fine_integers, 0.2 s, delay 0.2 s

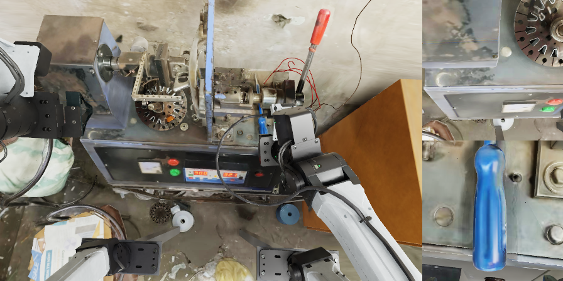R 298 -146 101, 48 6 -87, 13 -99 0, 47. L 279 271 305, 48 -1 -88, 0 -100 1, 98. Camera 117 -1 710, 28 1 -96, 5 -100 0
29752,-14589,10124,-30025,-1958,-7761,4664,27891,27127,30480,30360,-46,7781,9820

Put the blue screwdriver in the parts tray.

31413,-14371,8583,-29958,-1703,-8286,4586,27892,27127,30481,30360,-46,7781,9820
